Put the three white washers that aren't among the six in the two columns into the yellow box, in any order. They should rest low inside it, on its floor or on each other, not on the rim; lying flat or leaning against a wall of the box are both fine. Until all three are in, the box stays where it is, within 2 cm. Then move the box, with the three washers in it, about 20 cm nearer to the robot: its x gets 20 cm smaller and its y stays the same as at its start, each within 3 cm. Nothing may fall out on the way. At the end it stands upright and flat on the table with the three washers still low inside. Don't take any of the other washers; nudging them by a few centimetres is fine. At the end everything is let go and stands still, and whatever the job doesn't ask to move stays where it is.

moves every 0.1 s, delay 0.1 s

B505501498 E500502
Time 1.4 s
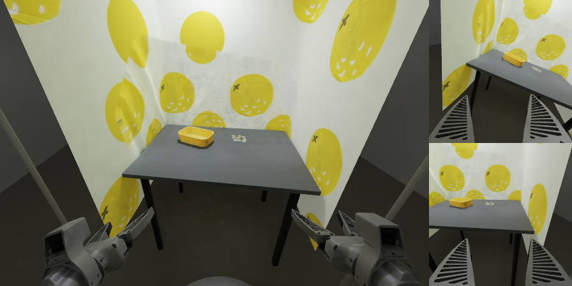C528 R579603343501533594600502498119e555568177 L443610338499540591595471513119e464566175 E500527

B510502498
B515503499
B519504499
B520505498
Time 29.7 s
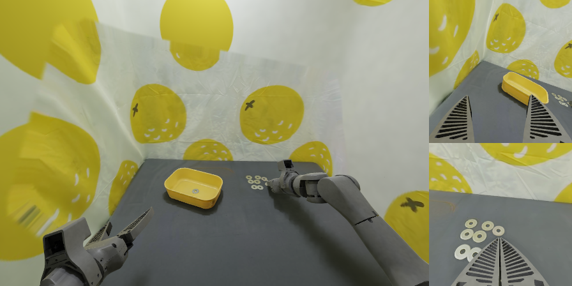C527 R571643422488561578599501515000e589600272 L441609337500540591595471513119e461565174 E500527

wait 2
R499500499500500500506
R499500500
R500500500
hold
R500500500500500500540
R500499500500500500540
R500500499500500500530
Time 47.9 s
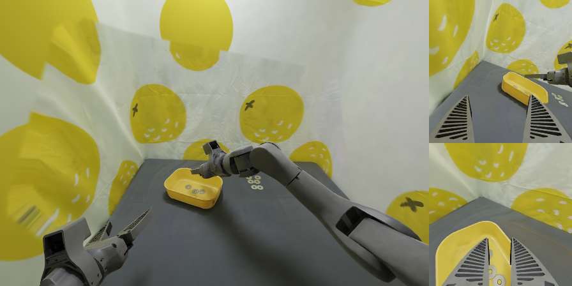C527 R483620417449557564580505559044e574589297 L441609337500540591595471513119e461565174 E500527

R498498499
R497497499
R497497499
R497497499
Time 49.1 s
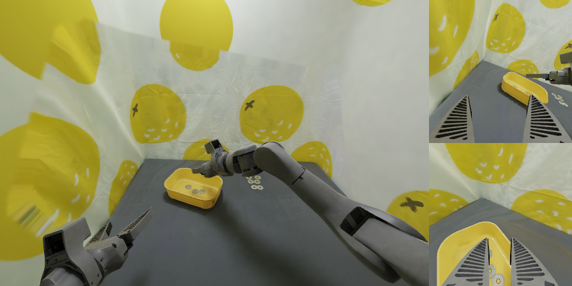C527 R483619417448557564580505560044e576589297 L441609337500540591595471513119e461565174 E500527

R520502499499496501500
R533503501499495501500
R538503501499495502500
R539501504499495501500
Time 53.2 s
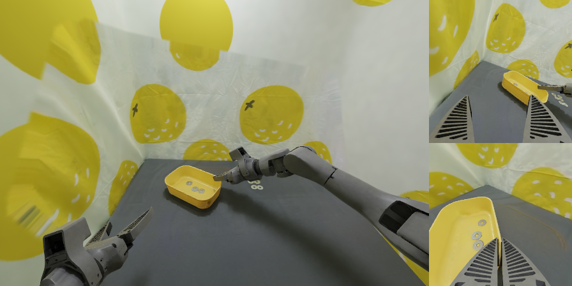C527 R503631413436559549567513573005e596584295 L441609337500540591595471513119e461565174 E500527

R510503462
R507503476
R507502476
R508498471
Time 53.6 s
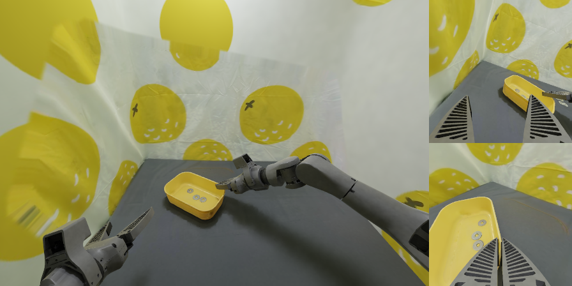C527 R505631401436559549567513573005e603586286 L441609337500540591595471513119e461565174 E500527

R509501463
R507504474
R507503474
R508498470
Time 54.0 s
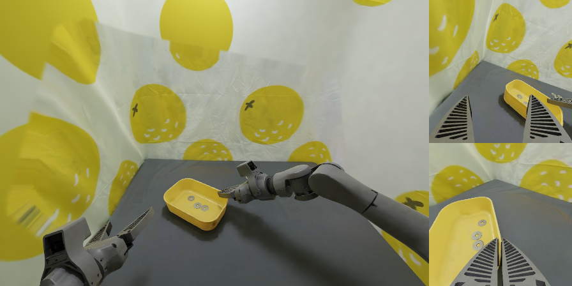C527 R507632390436560548567513573005e608587278 L441609337500540591595471513119e461565174 E500527

R508500464
R506501475
R506501478
R506498479
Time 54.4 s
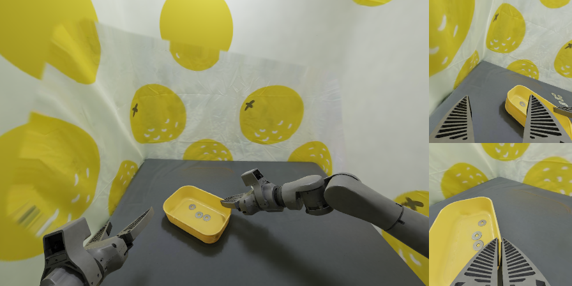C527 R510631378436560548567513573005e615585268 L441609337500540591595471513119e461565174 E500527

R505500478
R505500481
R504499486
R503499491
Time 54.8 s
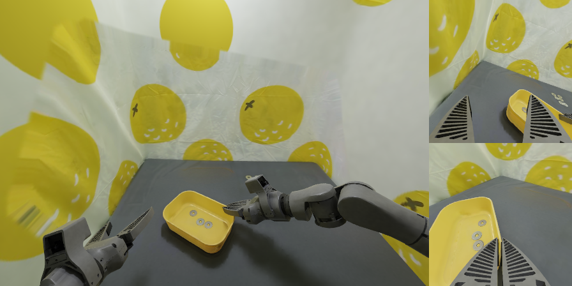C527 R512632370436560549567513573005e619583262 L441609337500540591595471513119e461565174 E500527

R502499494
R502499495
R502500495
R502500496
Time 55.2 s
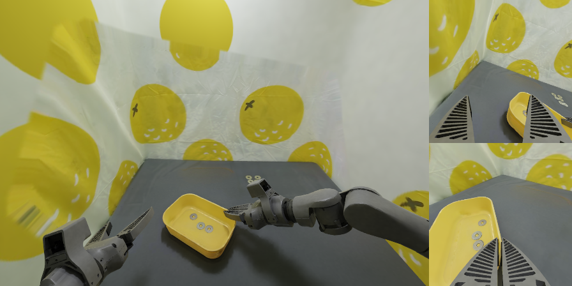C527 R512632366436560548567513573005e621582259 L441609337500540591595471513119e461565174 E500527

R502500497
R502500497
R502501496
R502501498
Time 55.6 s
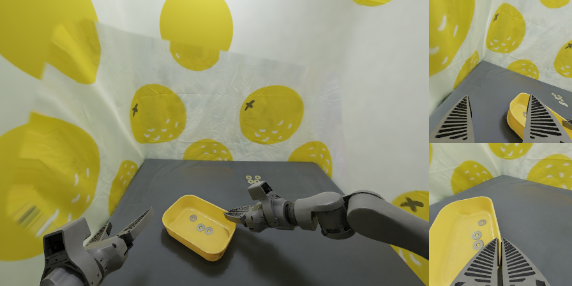C527 R513632364436559549567513573005e622581257 L441609337500540591595471513119e461565174 E500527

R502501500
R502501501
R502501500
R502501500
hold
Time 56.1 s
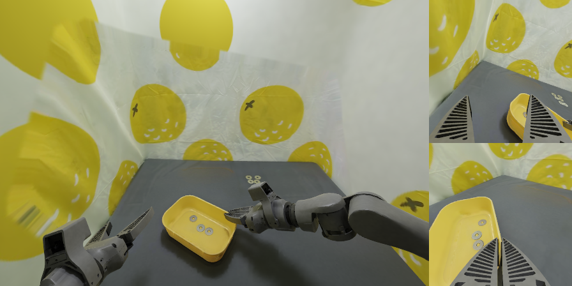C527 R513632364436559549567513573005e623580256 L441609337500540591595471513119e461565174 E500527

hold
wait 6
R502501501499501500526
R502501501499501500526
R501500501500501500516
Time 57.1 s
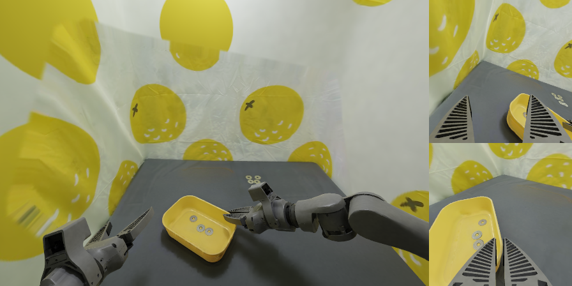C527 R513633364436560549568513573021e623580256 L441609337500540591595471513119e461565174 E500527

R500498501
R500498501
R500498502
hold
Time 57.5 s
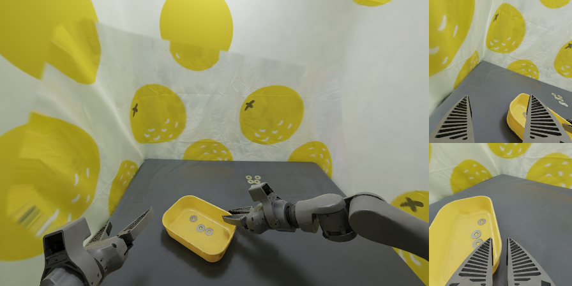C527 R513633364437560549568513572029e623580256 L441609337500540591595471513119e461565174 E500527

R501491501
R503484501501500501500
R508475500503500501512
R511468498504499502512
R513467497506497502517
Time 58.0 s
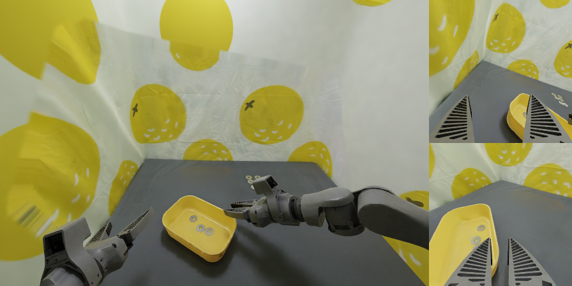C527 R516624366436557552568512572036e626576255 L441609337500540591595471513119e461565174 E500527

R513471494507496501512e513479480
R510482491505496500511e504494480
R505495488502496500506
R501501491
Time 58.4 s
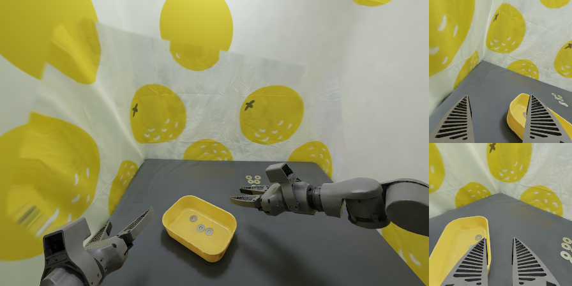C527 R521610366433550555566505575053e630569250 L441609337500540591595471513119e461565174 E500527

R499503494e498504495
R499502497e497505497
R499502497
R498501497
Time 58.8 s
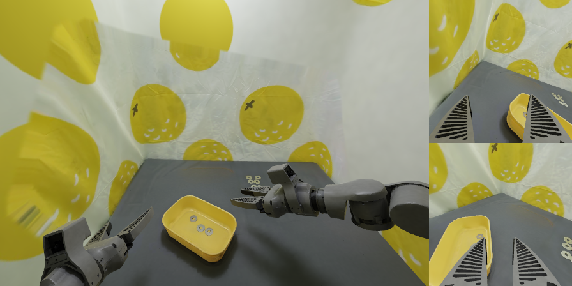C527 R522610365433550555565505576054e630570248 L441609337500540591595471513119e461565174 E500527

R499502497
R499501498
hold
hold
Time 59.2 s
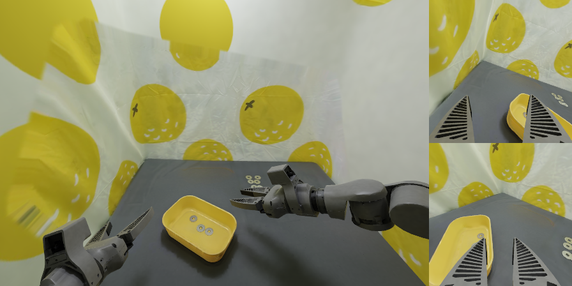C527 R521611365432550554565505576054e630570248 L441609337500540591595471513119e461565174 E500527

hold
hold
hold
hold
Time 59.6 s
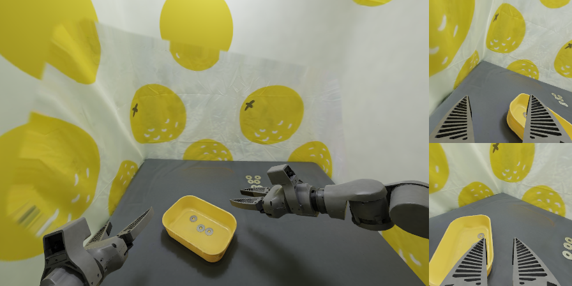C527 R521611365432550554565505576054e630570248 L441609337500540591595471513119e461565174 E500527

hold
hold
hold
hold
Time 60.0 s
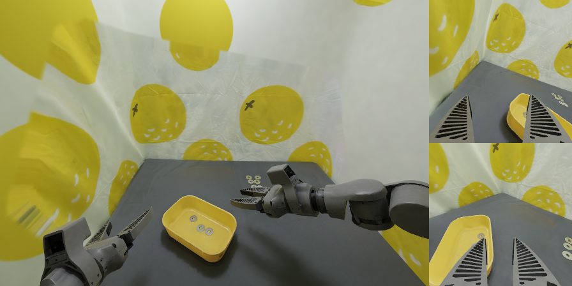C527 R521611365432550554565505576054e630570248 L441609337500540591595471513119e461565174 E500527

hold
hold
hold
hold
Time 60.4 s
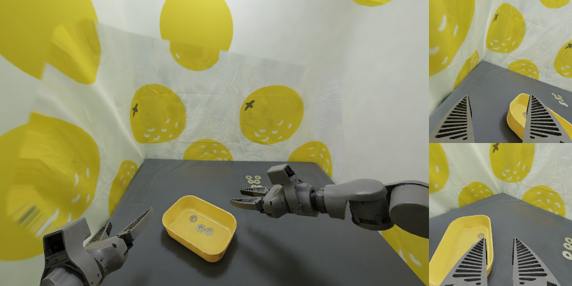C527 R521611365432550554565505576054e630570248 L441609337500540591595471513119e461565174 E500527

done
